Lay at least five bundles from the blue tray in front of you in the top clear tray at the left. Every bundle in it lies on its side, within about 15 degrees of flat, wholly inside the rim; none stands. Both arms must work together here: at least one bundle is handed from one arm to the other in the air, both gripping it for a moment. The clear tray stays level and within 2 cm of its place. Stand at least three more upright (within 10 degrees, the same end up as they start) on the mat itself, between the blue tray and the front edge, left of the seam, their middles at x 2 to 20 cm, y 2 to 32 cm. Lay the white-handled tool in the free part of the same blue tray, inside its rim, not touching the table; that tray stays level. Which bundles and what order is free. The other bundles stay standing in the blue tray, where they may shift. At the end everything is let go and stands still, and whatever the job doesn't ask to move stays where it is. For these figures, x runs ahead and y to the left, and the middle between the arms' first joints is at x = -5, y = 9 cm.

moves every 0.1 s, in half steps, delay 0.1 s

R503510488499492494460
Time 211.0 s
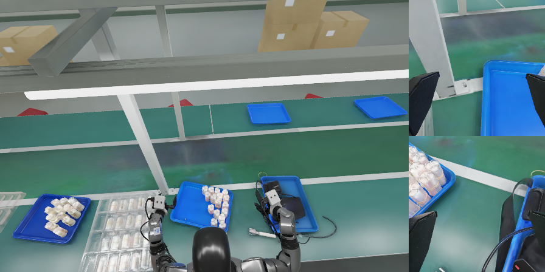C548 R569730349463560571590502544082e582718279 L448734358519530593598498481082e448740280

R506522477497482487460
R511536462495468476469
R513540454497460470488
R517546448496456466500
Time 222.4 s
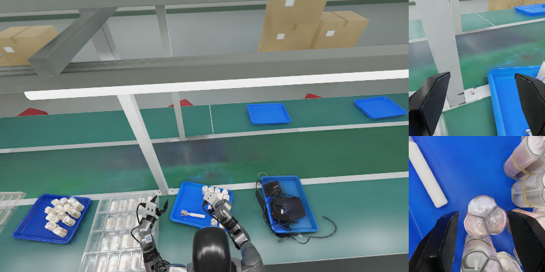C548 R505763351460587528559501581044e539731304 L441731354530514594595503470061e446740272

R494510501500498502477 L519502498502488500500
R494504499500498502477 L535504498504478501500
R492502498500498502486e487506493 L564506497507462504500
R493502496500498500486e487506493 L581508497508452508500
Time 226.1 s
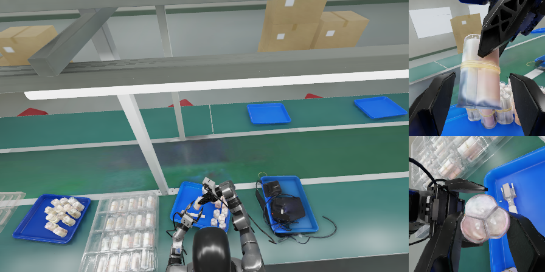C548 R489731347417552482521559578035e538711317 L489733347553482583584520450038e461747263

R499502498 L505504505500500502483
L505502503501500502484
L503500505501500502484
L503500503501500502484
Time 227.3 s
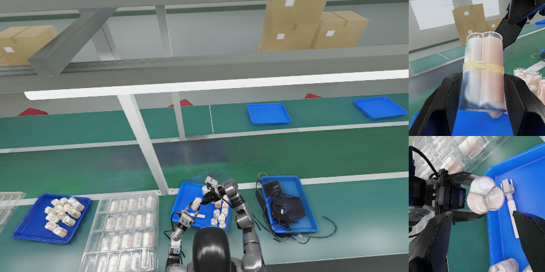C548 R495729348419557483523557579054e543708318 L481736346550491586586518452037e457746261

R545544492527494449500 L349496470466472496490
R539550491529494447500 L345494471466472496490
R544550496532496446500 L345496471462468497490
R548552499534498444500 L346498473457466498490
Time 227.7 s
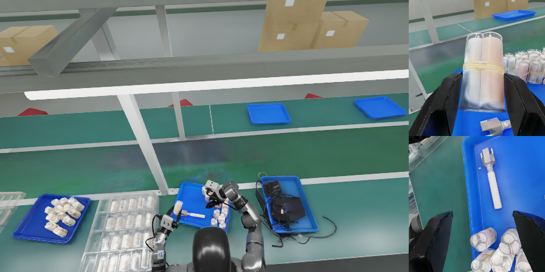C548 R501736345440579489531536588054e548707318 L455736341535511593593508464037e448740256

R551564502532500444500 L365500478453464499490
R553572503532500446500 L379504481451462498490
R546568505527502457500 L393508484449458498490
R537558507524502467500 L400508486449458498490
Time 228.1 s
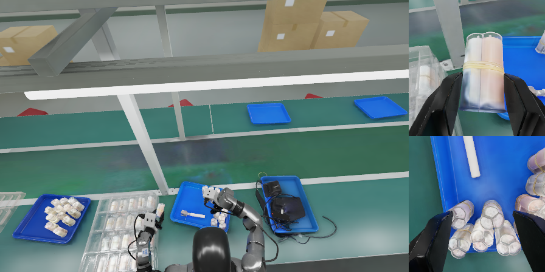C548 R509748343467595501534511593054e549709317 L435737338516539591599501483037e438733258

R524534510517502481500 L393514484451460498490
R515514514511504490500 L381518482451460496490
R511502515507504496500 L387520483466470498490
R511500515507506498500 L405520485480480497490
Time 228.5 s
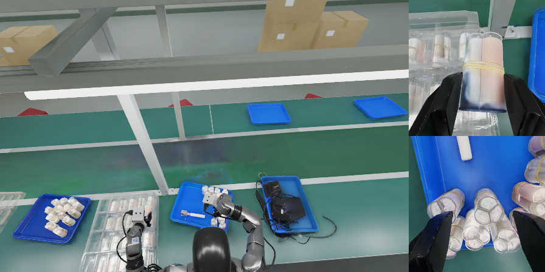C548 R510752342475597505533504594054e549711316 L418740337499563578600498503037e431725265

R511498515506506499500 L438512491492490500490
R509498514506506499500 L464496497500494502490
R505498512 L482488500
R506498508 L485484501505496503490
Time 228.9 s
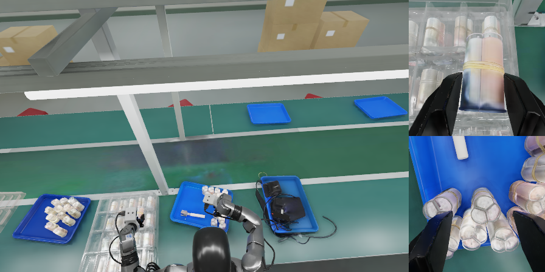C548 R511752344475597508535502594054e549712316 L412743335497567574600497506037e429721266

R503500503 L487484501505496503490
L487484501505496503490
L488486499
L492492500
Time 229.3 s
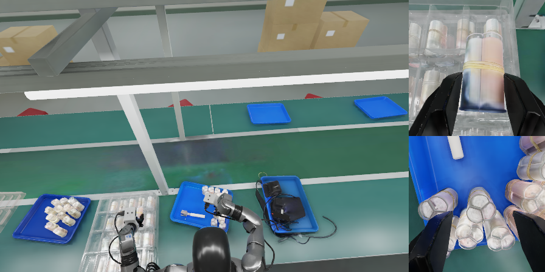C548 R512752344475597508536501593054e549712316 L411742336496565575600498507037e429721266

L496496499
hold
hold
hold
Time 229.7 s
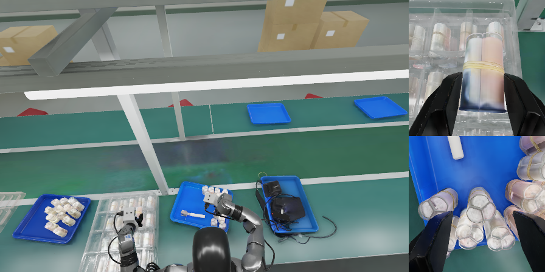C548 R512752344475597508536501593054e549712316 L410741336495565576600498508037e429721265

hold
R500510500500500500486 L503508497
R500520500500500500486 L506516493
R498534501500500500492 L505524495
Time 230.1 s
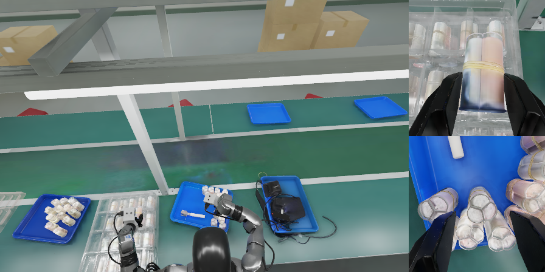C548 R512754344475597508536502593042e549713316 L411742335495566575600498508037e430721265

R499542504 L504526499
R499544504 L501528502
R499542504 L504534501
R499530504 L502534500
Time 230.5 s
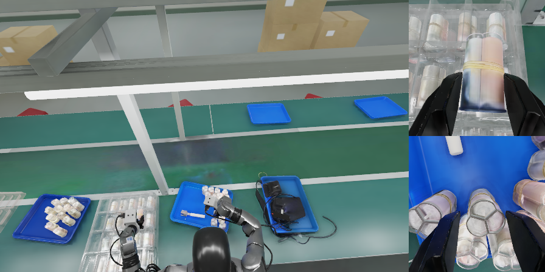C548 R511761344475597507536502593041e549717314 L411747335495565576600498508037e431724264

R499522504 L502534500
R499512504502498499479 L502522500
R498508501500498500479 L504514501
R500504500500498500486 L504506501498502500514
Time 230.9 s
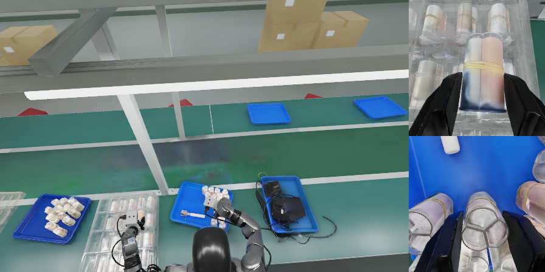C548 R511764344475597508536502593035e548719313 L411750335494565576600499508037e432725263

R500504500500498500486 L504504501498502500507
R498474500500498500486 L505472495
R498444501 L508440492
R478422499489500520490 L558432508516518500516
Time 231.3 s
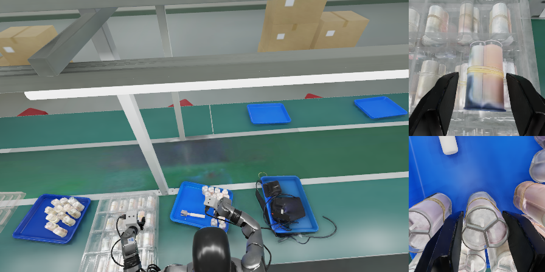C548 R512760346475596510537500593035e549717314 L410746334493565575600501508044e432725263

R458422496477502538490 L605446523531532499517
R445428497469504552490 L635462530543544502510
R443430505470506555490 L640468534546546507500
R439434504470504557490 L638478525548548507500
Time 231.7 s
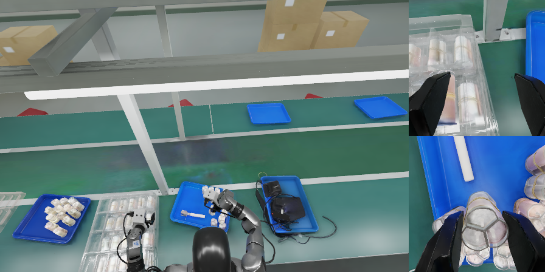C548 R504748346453588498537522590035e548712316 L429738338510548587599502487060e435729260

R437430503469504558490 L634484516548548507500
R441432504470504557490 L629488504548548507500
R442432502470504557490 L626490498550550508500
R452442503477502546490 L624492491549550510500
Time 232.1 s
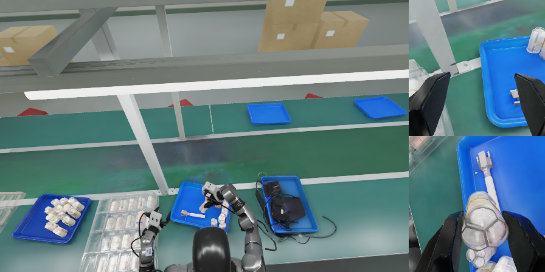C548 R494737347427566486529549582035e544711317 L450736340533523592592513463060e442736256

R461450501480500538490 L621496486547550509500
R477468501490500522490 L621498484546550507500
R486480497495498511490 L620500482544550505500
R493488496501496504490e507488504 L603500484538542505500
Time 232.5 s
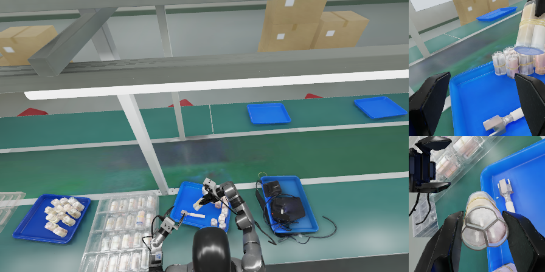C548 R490733347417553483522559577035e542710318 L469735339557500582578531446060e449741255

R493492496e507488504 L584502483530534503500
R491492494 L554502488516522500500
R493494494 L533500491507512498500
R497494497 L520500495501506496500
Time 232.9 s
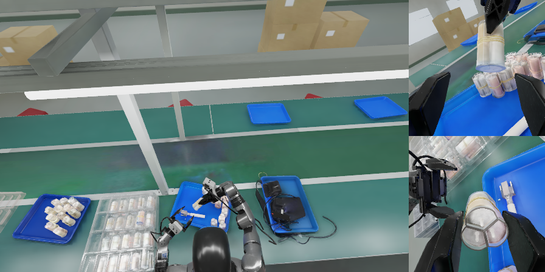C548 R489732347417553482521559578035e543709318 L478736337567492574570541441060e452743258

R499496498 L515498496501504496500
L515496496501504496500
L514496495501504496500
L511498497
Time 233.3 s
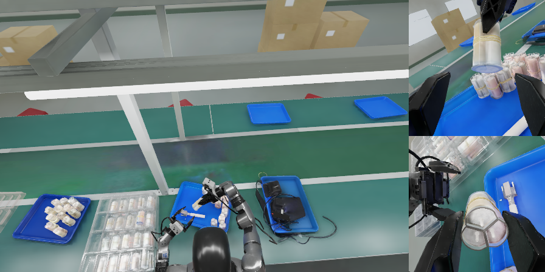C548 R489732347417552482520559578035e543708318 L479735337568492573569541440060e452743258

L506500499
L504500499
hold
hold
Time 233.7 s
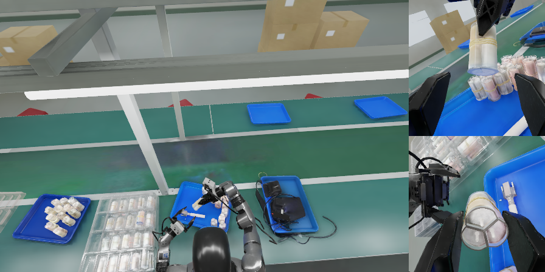C548 R489731347417552482520559578035e543708318 L480735337568491573569540440060e453744259

hold
L515496516
L530494530
L541496543498500500490
L545500544498500500490
L538502540498500500494
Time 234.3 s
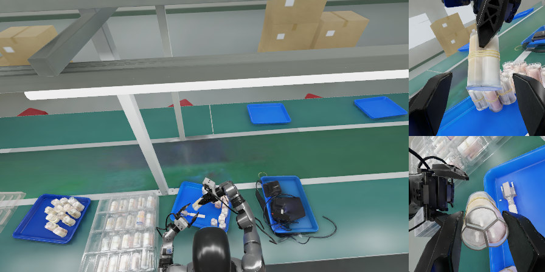C548 R489731347417552482520559578035e543708318 L486733343569489572569540440051e454745264

L533506535
L520506521496500501470
L510506511498500501470
L503504505498498501483
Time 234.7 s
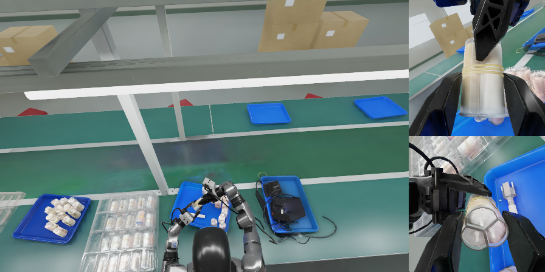C548 R489731347417553482520559578035e543708318 L490733347569490572569540440037e456746268

L501502504498498501484
L501502504498498501484
L501502504500500500484
hold
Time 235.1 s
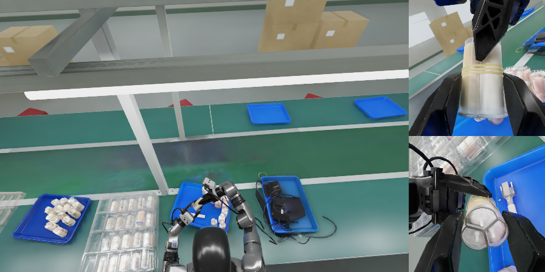C548 R489732347417553482521559578035e543708318 L490734347568490572569540440037e456746268

hold
R499498498498500501521
R499498498498500501521
R522488503502496500514 L470502495490490500490
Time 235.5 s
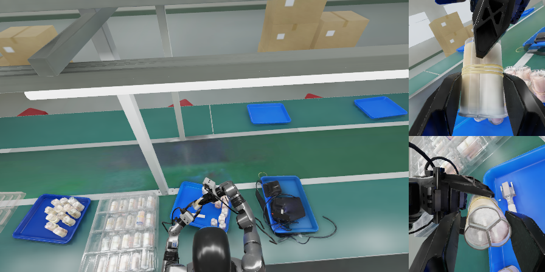C548 R489731347417552481520560578053e544707318 L490735347568491573569539440037e456746268

R545478509505494497500 L443498488482482498490
R553492503516478492500 L400498478470470495490
R549514493524464487500 L376498476465462492490
R542530489529456482500 L361498472461456493490
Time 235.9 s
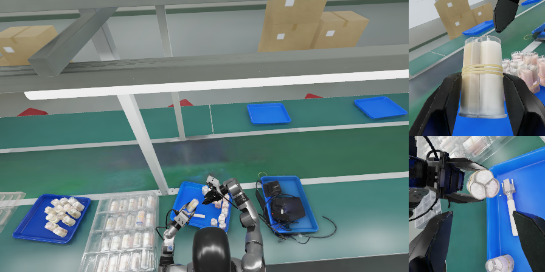C548 R496728346420554475510554584054e547704319 L476736344556504583579528445037e452744262

R540534489533454481500e516480500 L357496472459456492490
R537534490533454481500e516480500 L355498471457456492490
R534532486530452485500 L353502471457454492490
R528532484530450487500 L350506474457452492490
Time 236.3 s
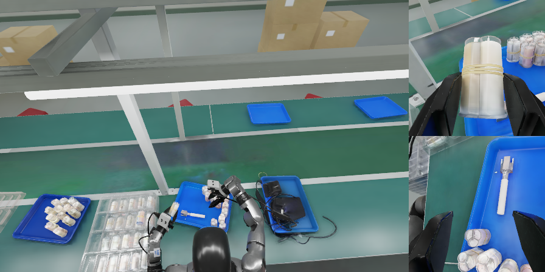C548 R502733344435568466489536593054e550702319 L451737340533525591592513463037e445739258

R534530488532452485500 L348508474455452491490
R537532490535452484500 L341508478455452491490
R537530490535452484500 L338508479455452491490
R535532492534452486500 L338512479459456490490
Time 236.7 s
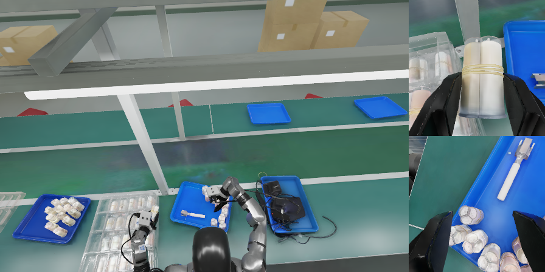C548 R507737341451579462462521590054e552701318 L425738337510549586599503487037e436730261

R535532492534452486500 L340518480461458491490
R535536492534452486500 L365518482473468493490
R537542490533454483500e524486494 L393520484483480496490
R537550490532454485500e525484492 L439512489494490499490
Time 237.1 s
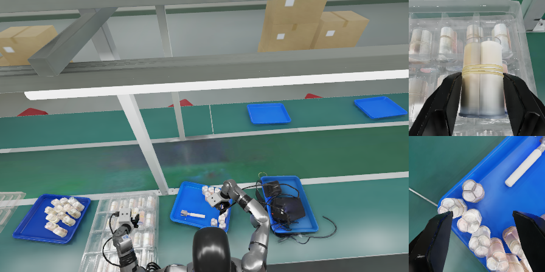C548 R512743339470590467438508578054e556700317 L403742334498565576600497506037e429721267

R538554489530454487500 L466500494
R528548488523462491500 L488492499
R526540494521472491500 L490490500
R516524500514486495500 L492488500
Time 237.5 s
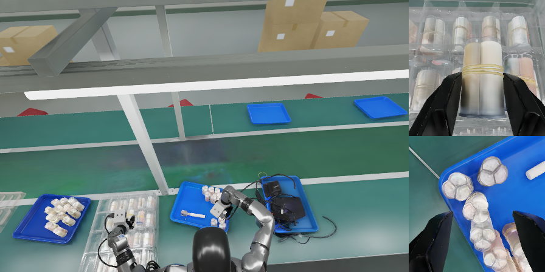C548 R517750336483595475420502560054e559699316 L400744334496566575600497508037e429719268

R509514504507496498500e504494499 L492486500
R506506508e502492500 L492488500
R506504508 L494490499
R505502505 L496494499
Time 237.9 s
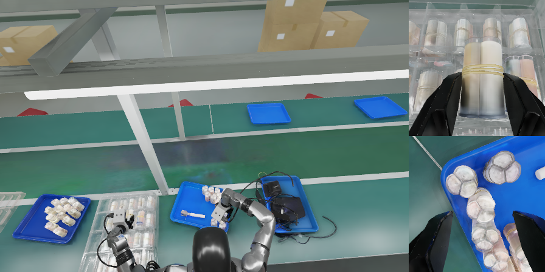C548 R518752336487596477418502557054e559698316 L399742334496565576600497508037e429719268

R502500507 L498496500
R503500505
hold
hold
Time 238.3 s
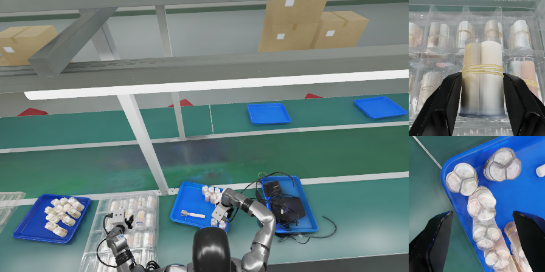C548 R519752336486597478419501558054e560698316 L398742334495565576600498508037e428718268

hold
hold
R498510500500500500490 L500512498
R499522498500500500490 L502522499
R500536498500498500494 L502530500
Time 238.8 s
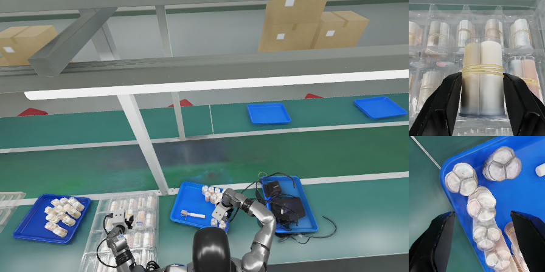C548 R518753336484596478420501559045e559699316 L399743334495565576600498508037e429719267

R500546498 L502532500
R502550500 L500534500
R504548501 L500534500
R504536501 L500532500
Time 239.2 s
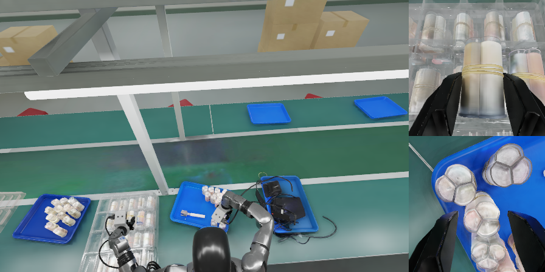C548 R518761336483596477419500559044e558703316 L399748334495564576600498508037e430722267

R504526501 L500532500
R502516499503498497476 L500522500
R502512499500498498476 L502512500
R502508499500498498487 L502504500498500500514
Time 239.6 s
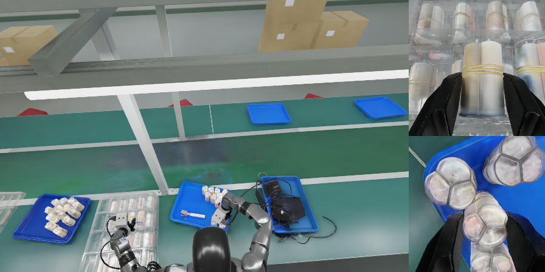C548 R518763337483596478420500560033e558704316 L398751334495565576600498508037e430723267

R502508499500498498487e497492503 L504504501498500500507
R503476497500498498487e503476503 L505472497
R503446495 L508440494500502500500
R502414492499520498490 L553434503508514516517
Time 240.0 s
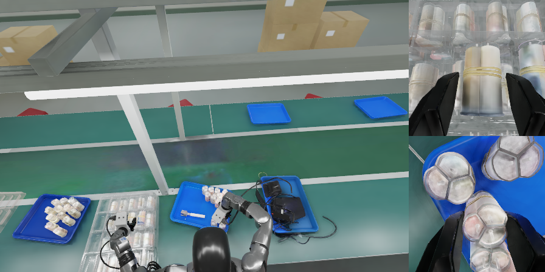C548 R519760337484597479420500560033e559700316 L398747333494566575600500508043e431723266

R493398494498540500490 L601448516516526528517
R484404496491554502490 L635462529523536541509
R476420496486556507490 L640466534524538547500
R467446502476556513490 L647476529527542542500
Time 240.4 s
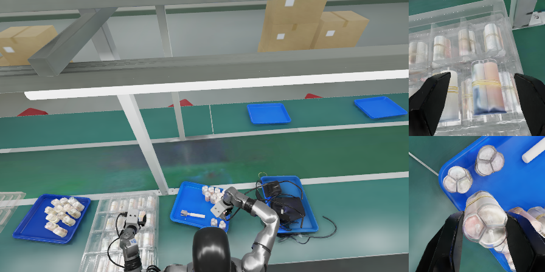C548 R518743338478596482440501580033e561693315 L418740337496556583597521490060e433727261

R461462509471554518490 L648484526528544538500
R454474513466550521490 L646488517534548521500
R451476517466548523490 L642488510539552509500
R450478519465548525490 L630490500538552495500
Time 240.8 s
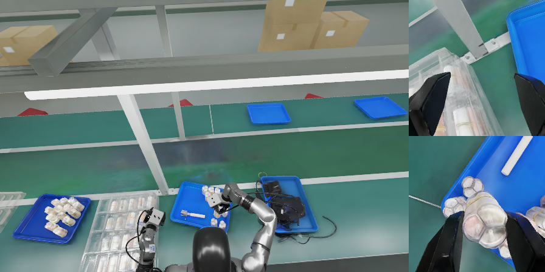C548 R510738339460588474466513593033e558693316 L443738340513540591587539470060e438732257

R452480519463550524490 L620490496540552487500
R452482519464550522490 L613492490538552480500
R451482517466548523490 L608498487535552475500
R451482517466548523490 L607496485533552475500
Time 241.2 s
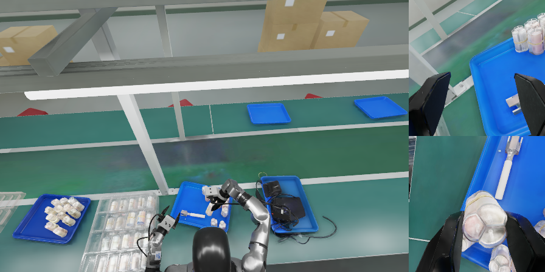C548 R502736342440575471492530595033e553696318 L462736339543515589579540454060e444737254

R451480517465548525490 L605496484533552475500
R453480517465546525490 L588498484527542480500
R453480517465544525490 L571500486521534482500
R460482513471536520490 L544502490511520488500
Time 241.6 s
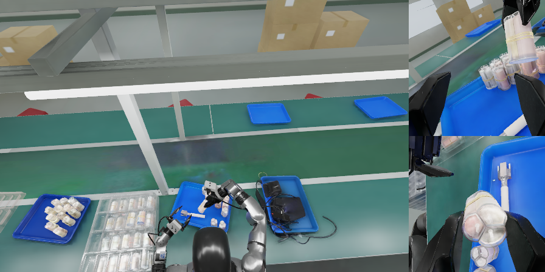C548 R494734346423560478514550586033e550699319 L477735338565495576570541442060e449741257

R467484510478528515490 L524502494504512493500
R481488504487516509490 L514500495501506494500
R488492499495506505490 L511498497499504494500
R493494496 L509498498499502494500
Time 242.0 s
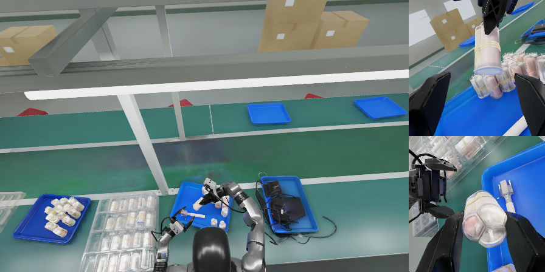C548 R490732347417552483522559577033e549701319 L478736337568493573569542440060e450742258

R495494495 L509498498499502494500
R495496495 L507498498
R495496495 L504498499
R497496497
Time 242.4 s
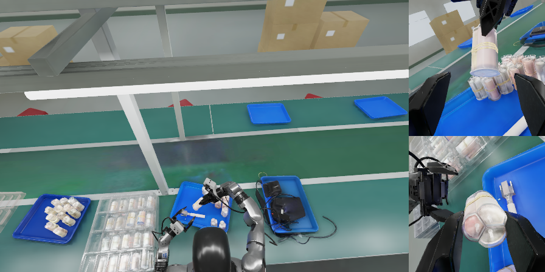C548 R490732347417552483521559578033e549701319 L479736337568491572569540440060e450742258

R497498497
R497498497
hold
hold
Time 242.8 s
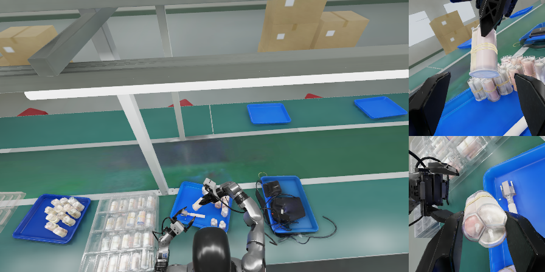C548 R490732347417552482521559578033e549701319 L480735337569491572569540440060e451743259

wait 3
L515498516
L529494532
L541496543499500504491
L545502544497500503491
L538504538497500503494
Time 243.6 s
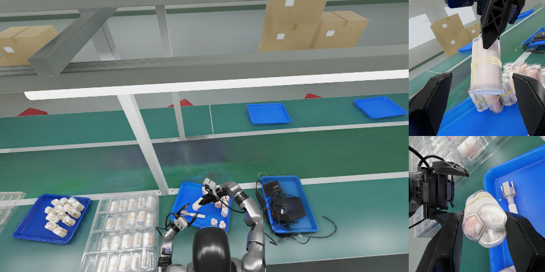C548 R490732347417552482521559578033e549701319 L486733343569489572569540440052e452744264

L531508534
L518510521495500503469
L510510511497500503470
L501508506497498503483
